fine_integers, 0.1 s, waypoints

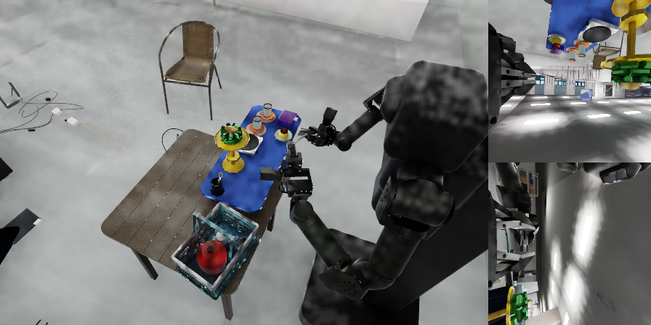R 343 -149 361, 34 76 56, 93 -38 -5, 40. L 385 -72 360, 40 -91 -2, 5 -1 100, 5. Camera 228 750 1192, 26 -60 -75, -92 -39 0
34302,-14912,36120,-9657,-5883,-17548,4036,38500,-7227,35996,15621,3615,2915,491

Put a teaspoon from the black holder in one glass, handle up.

34360,-14859,36128,-9596,-5988,-17557,0,38420,-7279,36051,15648,3636,2954,0
